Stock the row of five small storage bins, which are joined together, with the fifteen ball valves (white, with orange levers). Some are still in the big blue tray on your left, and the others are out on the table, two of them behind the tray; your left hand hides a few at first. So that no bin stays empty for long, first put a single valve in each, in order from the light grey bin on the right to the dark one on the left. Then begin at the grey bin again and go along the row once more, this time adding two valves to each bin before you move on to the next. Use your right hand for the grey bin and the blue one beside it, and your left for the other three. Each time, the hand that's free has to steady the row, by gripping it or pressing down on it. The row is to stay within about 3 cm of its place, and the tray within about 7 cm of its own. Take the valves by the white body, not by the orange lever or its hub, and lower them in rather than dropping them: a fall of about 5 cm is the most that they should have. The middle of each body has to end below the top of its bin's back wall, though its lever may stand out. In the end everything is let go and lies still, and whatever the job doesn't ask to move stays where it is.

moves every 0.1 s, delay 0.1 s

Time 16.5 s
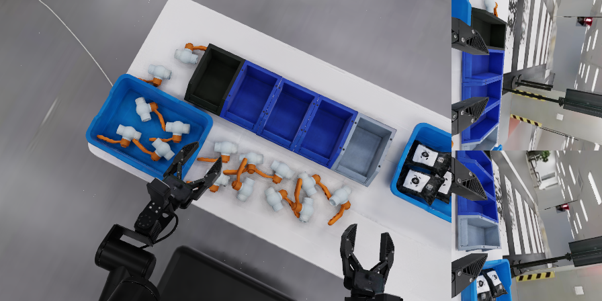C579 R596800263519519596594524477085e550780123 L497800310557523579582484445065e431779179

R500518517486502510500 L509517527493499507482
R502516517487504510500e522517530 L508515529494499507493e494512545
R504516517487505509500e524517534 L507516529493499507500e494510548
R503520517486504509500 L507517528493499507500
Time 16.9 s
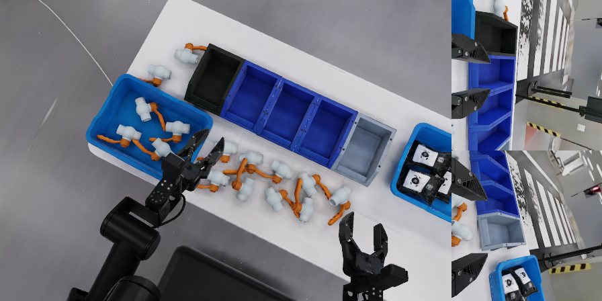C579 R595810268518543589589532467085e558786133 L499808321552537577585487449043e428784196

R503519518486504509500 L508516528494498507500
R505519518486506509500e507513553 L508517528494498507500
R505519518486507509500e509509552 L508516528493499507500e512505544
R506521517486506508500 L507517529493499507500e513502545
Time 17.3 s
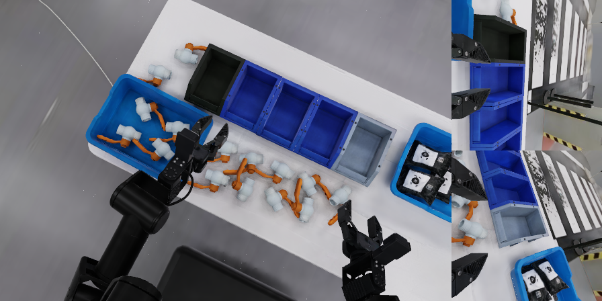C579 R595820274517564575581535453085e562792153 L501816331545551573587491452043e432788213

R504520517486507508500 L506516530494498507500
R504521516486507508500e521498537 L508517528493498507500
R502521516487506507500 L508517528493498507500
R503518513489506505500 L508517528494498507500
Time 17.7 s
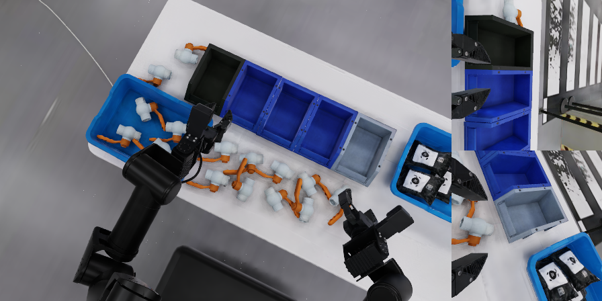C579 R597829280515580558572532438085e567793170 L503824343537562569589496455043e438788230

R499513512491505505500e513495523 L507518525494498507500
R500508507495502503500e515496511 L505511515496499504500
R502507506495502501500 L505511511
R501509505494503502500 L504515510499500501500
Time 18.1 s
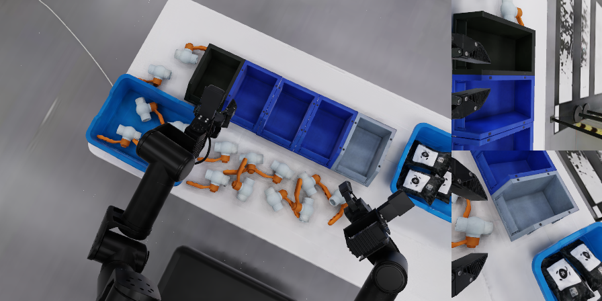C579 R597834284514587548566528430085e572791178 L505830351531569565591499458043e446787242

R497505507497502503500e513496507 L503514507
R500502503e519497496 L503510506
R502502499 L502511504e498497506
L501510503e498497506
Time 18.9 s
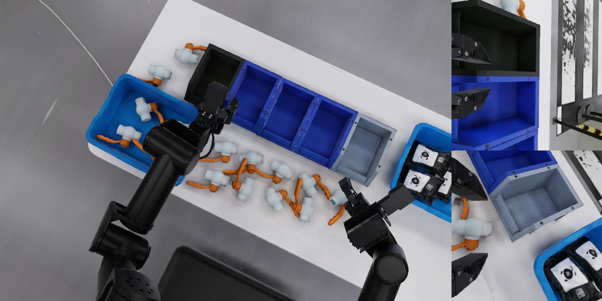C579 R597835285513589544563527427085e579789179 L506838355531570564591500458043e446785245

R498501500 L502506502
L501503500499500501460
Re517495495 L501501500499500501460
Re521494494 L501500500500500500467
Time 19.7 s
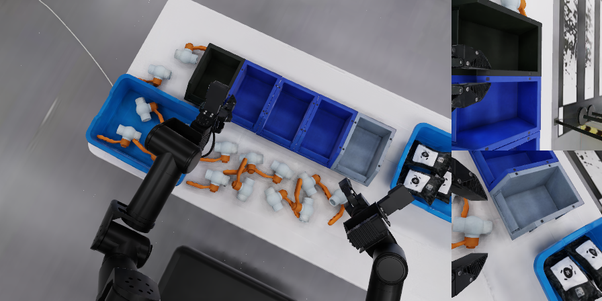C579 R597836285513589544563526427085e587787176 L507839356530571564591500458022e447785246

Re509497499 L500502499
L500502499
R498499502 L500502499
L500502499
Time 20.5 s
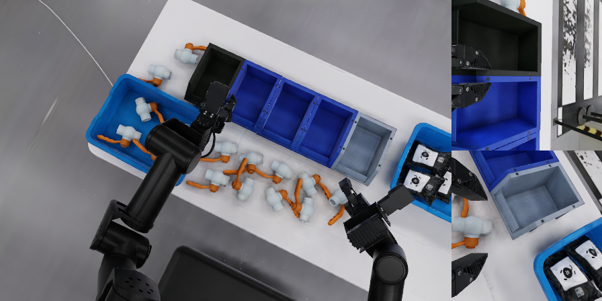C579 R597836285513589544564526427085e589787176 L507839356530570565591500458022e447785246

L500502498
L499501499
R500514504500505499464 L500501499
R500527507499511499464 L500502498
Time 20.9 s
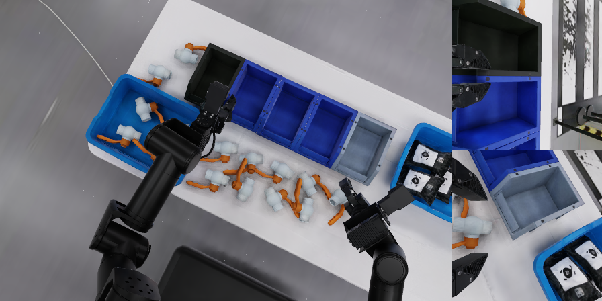C579 R598836286515589544562526426082e589787176 L507839356530570565591500458022e446785246

R494532506498507501471 L500502498
R496528506499501501489e504498505 L500501499
R501520505e511495503 L499501499
R503516503 L500502498
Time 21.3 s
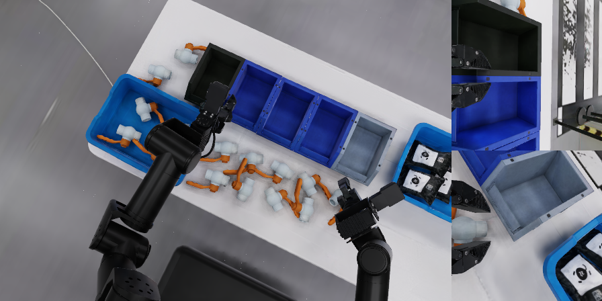C579 R597847289517589542557526422050e586787178 L507839356530570565591500458022e446785246

R500509501500500500460 L500502498
R501504499500501499460 L500501499
R500501499500500500460 L499501499
R499501499499500500472 L500502498
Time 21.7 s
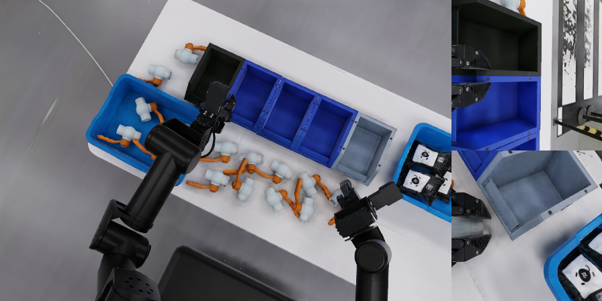C579 R598850290518589543557526422028e587787179 L507839356530570565591500458022e446785246

R499501499499500500472 L500502498
R500501499500500500472 L500501499
R504493492 L499501499
R509486485 L500502498
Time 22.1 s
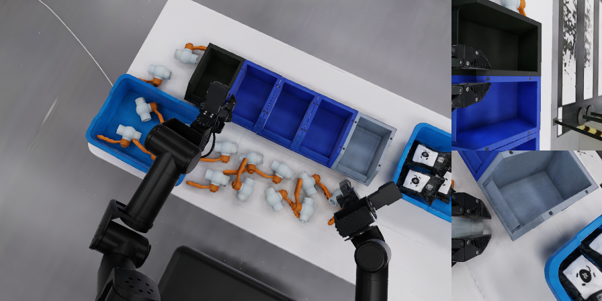C579 R597849289518589542557526422028e587787179 L507839356530570565591500458022e446785246

R510469489 L500502498
R505456496e514494498 L500501499
R501448512503494495490e519490507 L499501499
R501448521505488489490 L499502498
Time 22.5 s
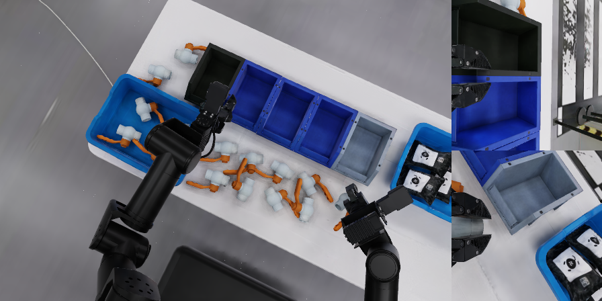C579 R599837286518589542558525422028e591785177 L507839356530570565591500458022e446785246

R496454534505485488490 L500502498
R496461541504486487490 L500501499
R498477527503492492490 L500501499
R498492509501498498490 L500502499
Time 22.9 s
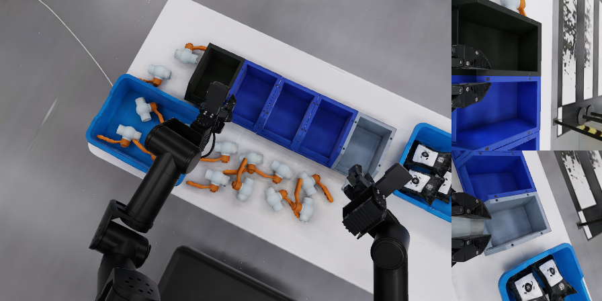C579 R598820299523582552574519436028e597781185 L507839356530570565591500458022e446785246

R501502499 L500502499
L499501499
L499501498
L499502498
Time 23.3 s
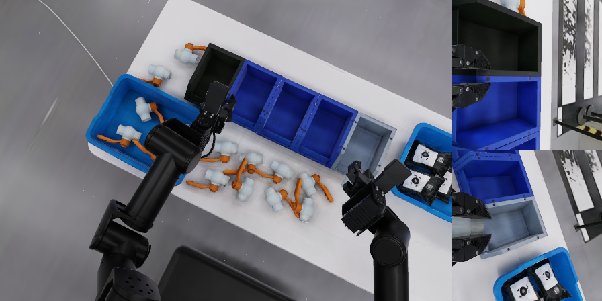C579 R598819300524582552575518436028e597779188 L507839356530570565591500458022e446785246

L500502499
L499501499
R506503512501497498490 L499501499
R512507525502495496490 L499502499
R516509529501495495490 L499502499
R515510529501495495490 L499501499
R515509530501495495490 L499501499
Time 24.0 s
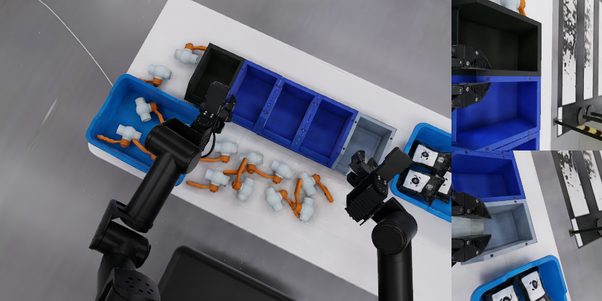C579 R603822310525579555580516442028e599776193 L507839356530570565591500458022e446785246

R515509529501496495490 L499502499
R515509530501496495490 L499502499
R515511529501495495490 L499501499
R515514527501496495490 L499501499
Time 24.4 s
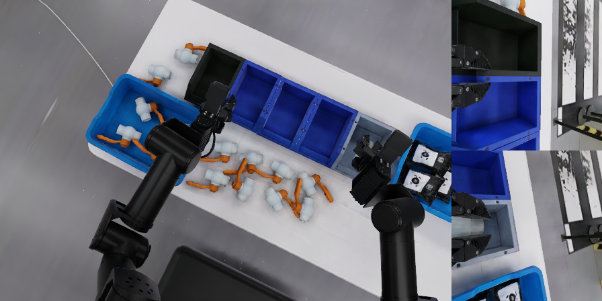C579 R608826322526576559585511448028e599770202 L507839356530570565591500458022e446785246

R514517524501497496490 L499502499
R507513514 L499502499
R506514506 L499501499
R504516506 L499501499
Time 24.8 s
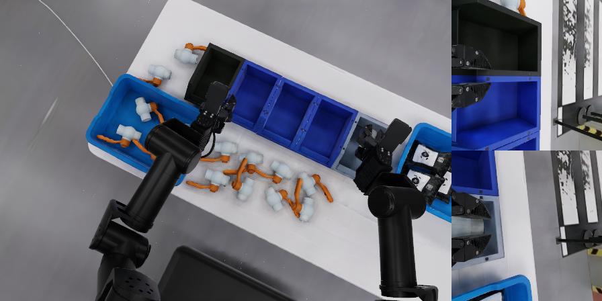C579 R612832330527574561587508452028e596766210 L507839356530570565591500458022e446785246

R502516504 L499502499
R501512502 L499501499
R501511501 L499501499
R501510500e501496503 L499502499
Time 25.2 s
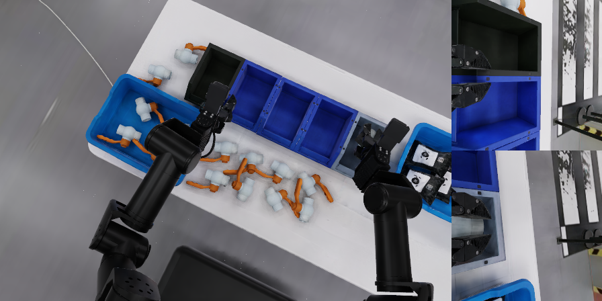C579 R613838332527574561587508451028e594765213 L507839356530570565591500458022e446785246

R500507500e502496503 L499502499
R503506500 L499501499
R502507500 L499501499
R500507500 L499502499
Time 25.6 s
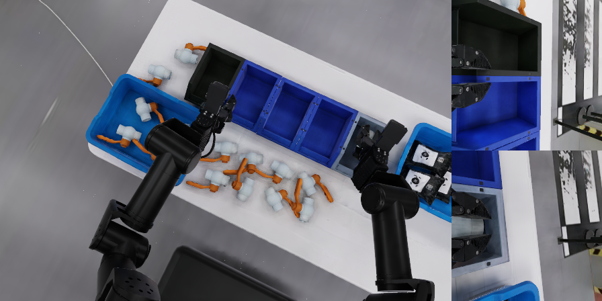C579 R613841332527575561587508451028e594764214 L507839356530570565591500458022e446785246

R500505500 L499502499
R501503500500500499514 L499501499
R500502500500500499510 L499501499
R499500501500500500509 L499502499
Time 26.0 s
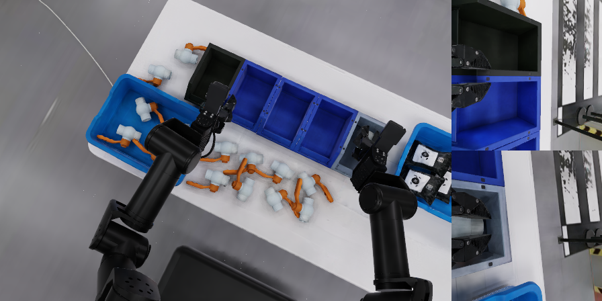C579 R613843332528574561587507451032e593764214 L507839356530570565591500458022e446785246

L499502499
L499501499
L499501499
L499502499
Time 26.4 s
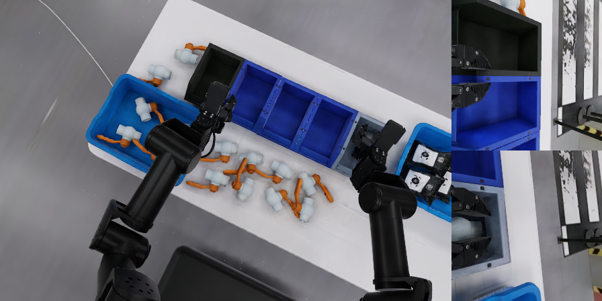C579 R613842332528574561587507451037e593764214 L507839356530570565591500458022e446785246

L499502499
L499501499
L499501499
L499502499
L499501499
L499501499
L499502499
L499502499
L499501499
L499501499
L499502499
L499502499
L499501499
L499501499
L499502499
L499502499
L499501499
L499501499
L499502499
L499502499
R500488497 L499501499
R499476494 L499501499
R495467488501498499500 L499501499
R488466482501496499500 L499502499
R483477476501496499511 L499502499
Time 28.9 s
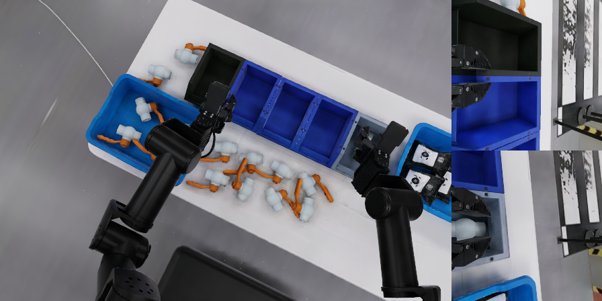C579 R611834327527575560588506453037e598766208 L507839356530570565591500458022e446785246

R481486474501497499511 L499501499
R478496471500497500509
R479498472500497499500 L499501499
R480499471500496499500 L499501499
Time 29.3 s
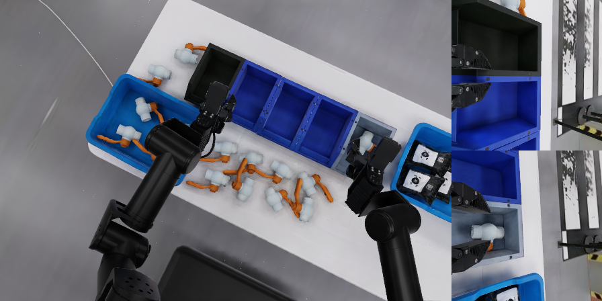C579 R603829316525574562590506456048e604771196 L507839356530570564591500458022e446785246

R479499471500496500500 L500501499
R480499470500497499500 L500501499
R479499471500497499500
R479500470500497499500
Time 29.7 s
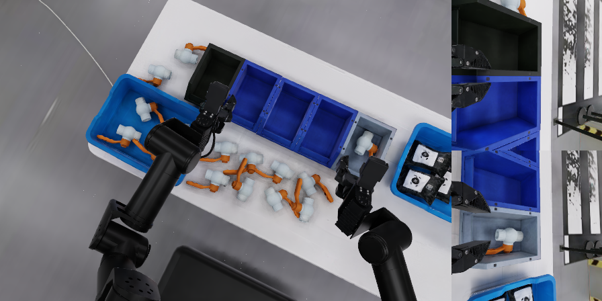C579 R596829306523574563592505461048e606774187 L507839356530570564591500458022e446785246

R480499471500497499500
R478500470500497500500
R478500470500497499500e497507476
R478501470499497499500e496507476
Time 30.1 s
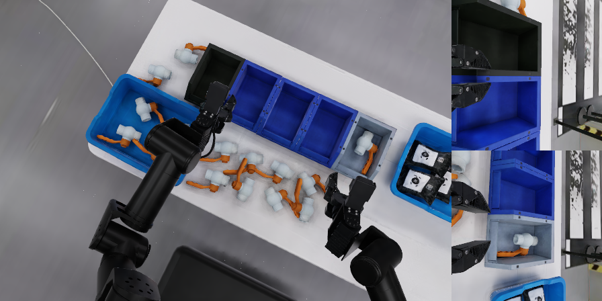C579 R587829292521574564594504465048e607776176 L507839356530570564591500458022e446785246

R479500470500497500500
R481499471500497499500
R480499470500497499500
R477499470500496499500
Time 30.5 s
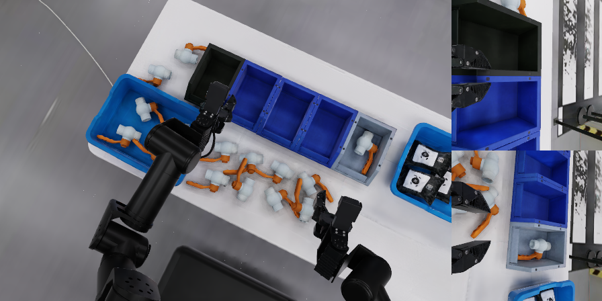C579 R579829280519574564595503469048e606778166 L507839356530570564591500458022e446785246

R478500469500497499500
R478501470500497499500
R479501471500497500500
R487500481
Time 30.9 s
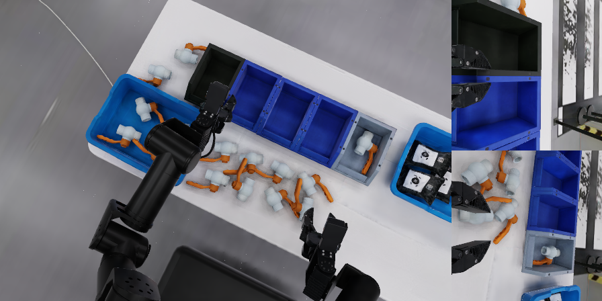C579 R570829268517574565596501473048e606778158 L507839356530570564591500458022e446785246

R489502485500498500500
R490502486
R488504484499498499500e494502488
R492505489e494503491
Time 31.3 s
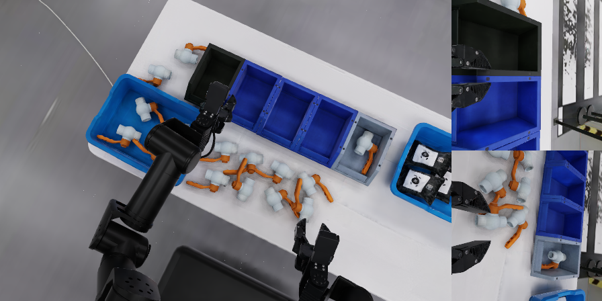C579 R565830262515574565597501476048e606777153 L507839356530570564591500458022e446785246

R495507494
R496507497500499500500
R496506497
R499505500
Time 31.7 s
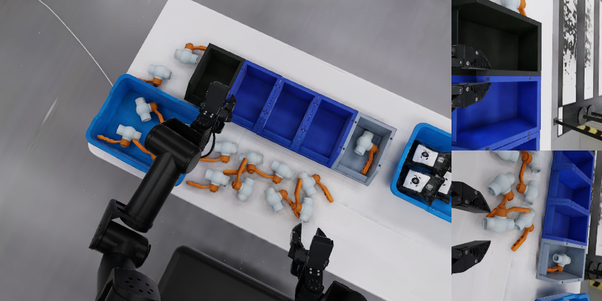C579 R563832259515574565597500477048e604778151 L507839356530570564591500458022e446785246

R500506502
R501507502
R501506502501499500500
R501503502
